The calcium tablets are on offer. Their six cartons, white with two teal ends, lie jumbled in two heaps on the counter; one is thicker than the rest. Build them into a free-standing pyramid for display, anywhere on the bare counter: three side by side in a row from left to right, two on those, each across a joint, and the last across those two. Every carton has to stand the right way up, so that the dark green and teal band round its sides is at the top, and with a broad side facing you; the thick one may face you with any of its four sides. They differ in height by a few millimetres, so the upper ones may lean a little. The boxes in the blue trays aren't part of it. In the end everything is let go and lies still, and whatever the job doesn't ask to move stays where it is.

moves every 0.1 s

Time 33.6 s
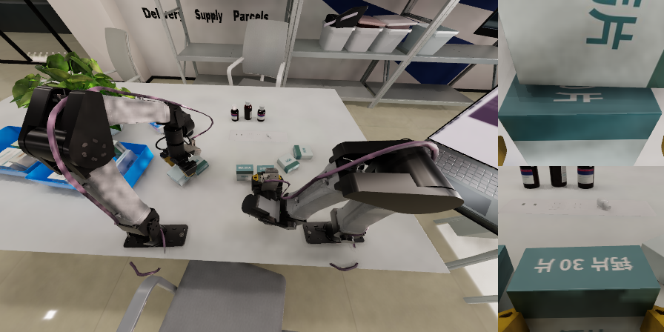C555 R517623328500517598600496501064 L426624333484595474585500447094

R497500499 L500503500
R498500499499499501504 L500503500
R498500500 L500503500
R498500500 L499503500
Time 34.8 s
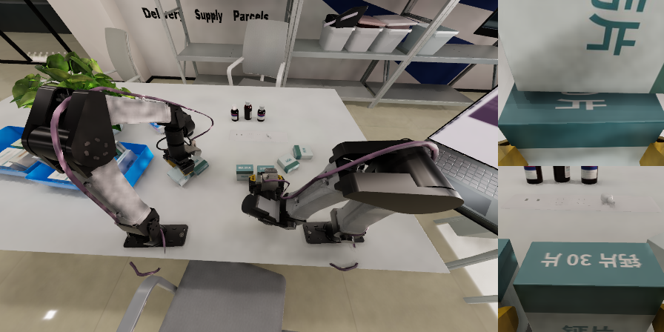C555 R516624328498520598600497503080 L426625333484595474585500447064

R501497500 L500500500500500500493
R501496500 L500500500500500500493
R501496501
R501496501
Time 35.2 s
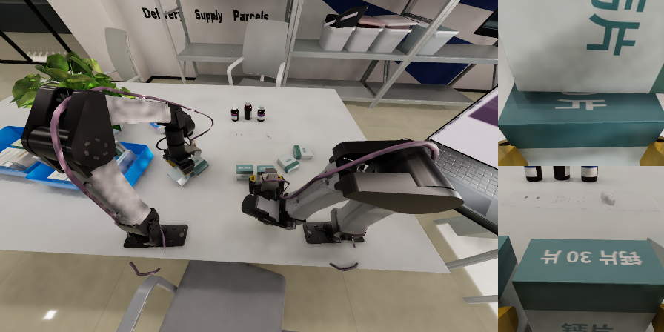C555 R516625327498520598600496503080 L426625333484595474584500447064

R501493498502500503500
R501490496502499504500
R501488492502498505500 L500487495502497499490
R503488490502497505500 L501475490504495499490
R510494488501497501500 L513461493517489495504
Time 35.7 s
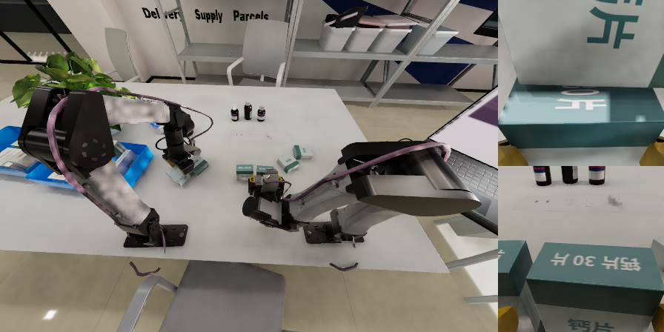C555 R515622325493520598600500507080 L426623333484596476585501448064

R517501487500498496500 L525450498530485492500
R513498484498496491500 L537448501543480489490
R506492482496494488500 L545453506551478487490
R511488481491488481500 L548463507555476484504
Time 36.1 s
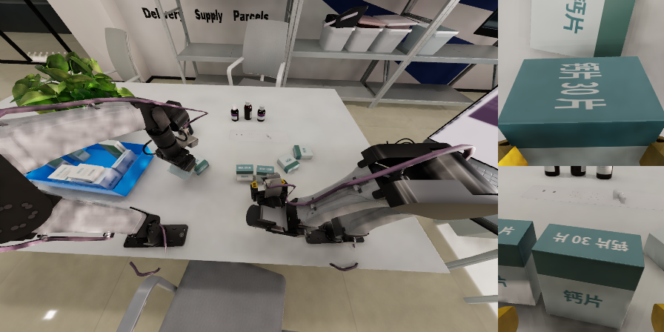C555 R517621319487524596599494515080 L436609329494599514592511461064

R518488482486482475500 L548468510557475483500
R528493488481477469500 L546471515557474480500
R534502492478472463500 L545469521557473477490
R536505501477470461500 L547470523557472473490
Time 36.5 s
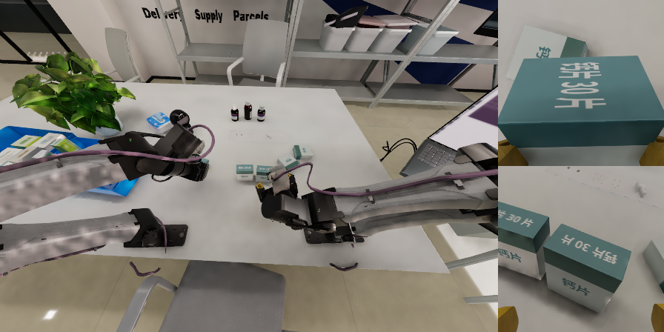C555 R522613316474544586591483537080 L451608325502581558597514478064

R536503507477468463500 L551469521558473470504
R533502510478467465500 L552483514553477472500
R526497510478465468500 L550495507548480475500
R525497512477463468500 L539502505537484479490
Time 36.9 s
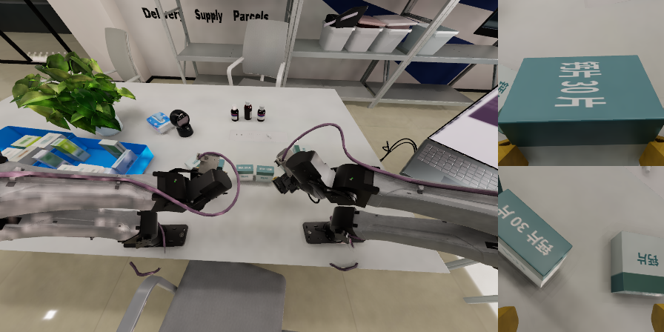C555 R536610324475569568575470559080 L468615325503551586599511490064

R528497514475463468500 L530503505530487481490
R533497523472463467500 L520495507522490482504
R536496530470463467500 L515495506516493486500
R536496536470464469500 L510491504512495488500
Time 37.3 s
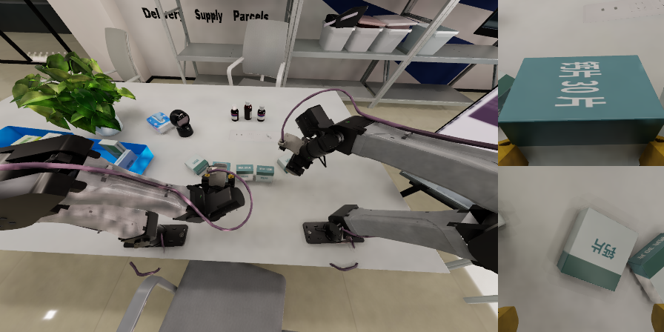C555 R548607338489591539547470583080 L473621326499537593600507498064

R536497536470464471500 L507488503509496490490
R534500540472466473500 L505486502507497491490
R534504544473469474500 L504487502506497492504
R530513543478475477500 L503488501506497493500
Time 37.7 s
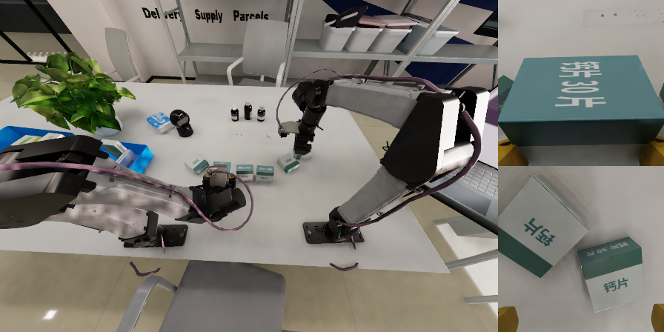C555 R556607359504599514516485598080 L473621326499535594600504500064

R528519540481480480500 L503488501506498493500
R525522520485486485500 L503489501505498494490
R522521506487491489500 L503489501505498494490
R518513493491494492500 L503489501505498495504
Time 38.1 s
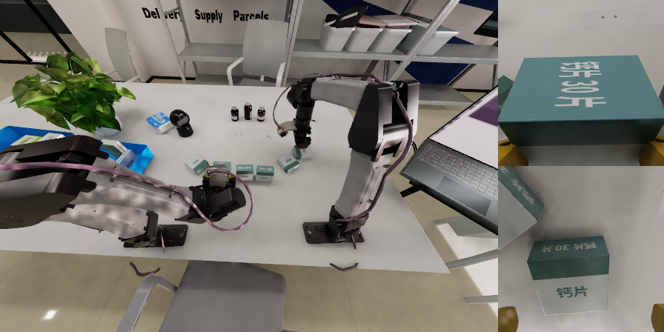C555 R561614369515599503502496600080 L473621327499534594600503500064

R512505493494496495500 L503489501505498495500
R509501494496498496500 L503489501505498495500
R509501494496499497500 L503489501505498495490
R509501494496500497500 L503489501505498495490
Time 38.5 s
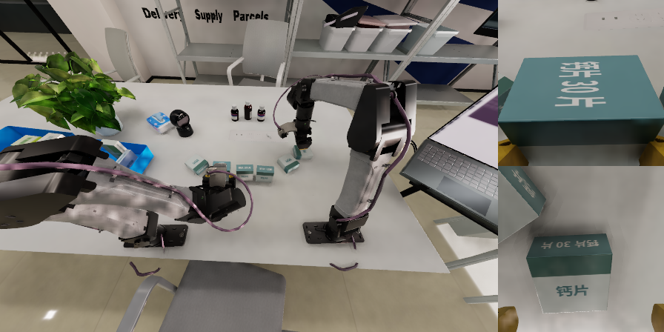C555 R562614369516599503500497600080 L473620327499533594600502500064

R508501494496500497500 L503490501504498495504
R508501494496500497500 L503492501503499496500
R508501494496500497500 L503494501502500497500
R508501493496500497500 L503495500501500497500
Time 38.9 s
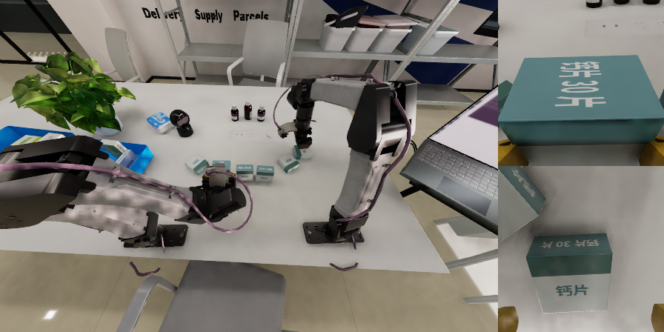C555 R562614369516599503499497600080 L474619327499531595600500502064

R508501494496500497500 L503496500501500498490
R508501494496500497500 L502496500501500499504
R508501494496500497500 L502497500
R508501494496500497500 L502497500
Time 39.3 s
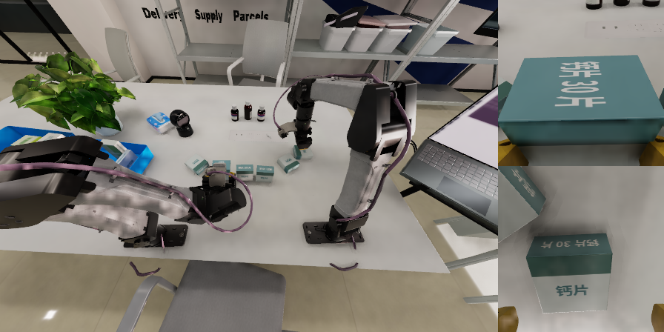C555 R562614369516599503499497600080 L474619327499530595600499502064

R508501494496500497500 L502497500500500499490
R507501494496500497500 L502497500
R505501496497500498500 L502497500500500499504
R502501498 L502497500
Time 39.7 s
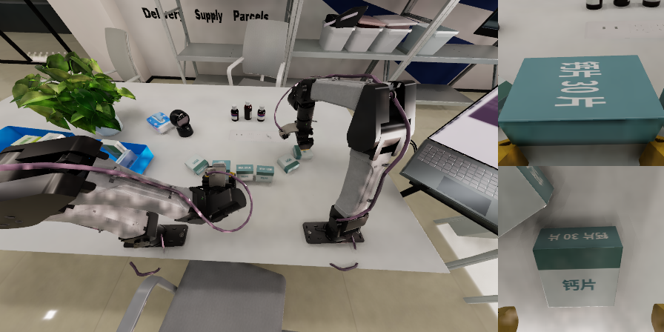C555 R563614368518598500500500600080 L474619327498530595600499502064

L502497500
L502497500
L502497500
R502506500501499500508 L506500501500501498500
R503513500502499500508 L509502501500501497500
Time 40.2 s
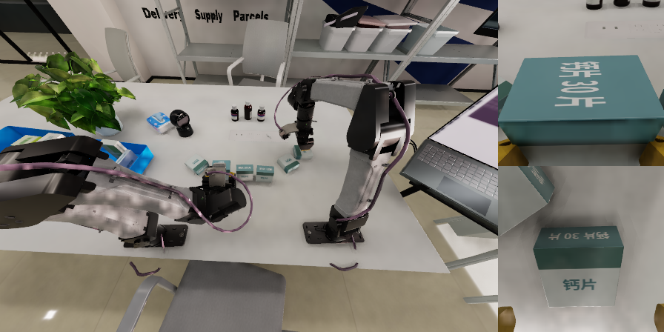C555 R564615368518598499499501600085 L474619327499530595600498502064

R505518499503499500505 L510507501
R506520498504499500500 L511511501
R507524499504499500500 L511512501
R507528501503499500500 L511510501
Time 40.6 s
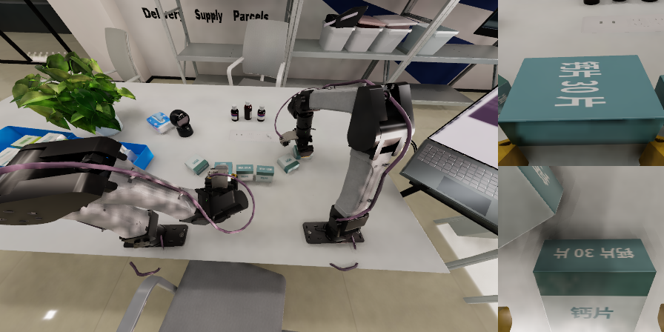C555 R566624365520598497498503600087 L475622327499531595600499502064

R506524502503499500500 L511507501
R505521502502500500500 L510506501
R502514504502500501500 L506507500500500498500
R501510506503500501500 L502508500500500500500
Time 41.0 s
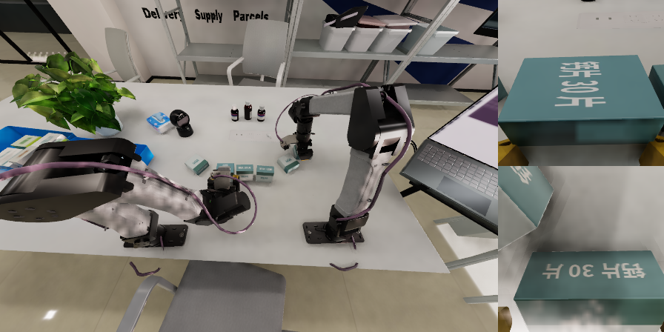C555 R567628366520598499498501600087 L477624327499531595600499501064

R500506505 L500506500
R500504502 L501503500
R500504500 L500502500500500499490
R500504498 L500502500500500500504
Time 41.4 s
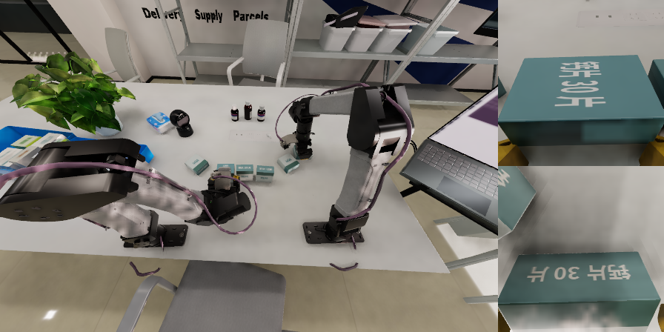C555 R567629367519598501498499600087 L477625327499531595600499501064

R500504498 L500502500
R500504498 L500502500
R500504498 L500502500
R500504498 L500502500
R500504498
R501504497
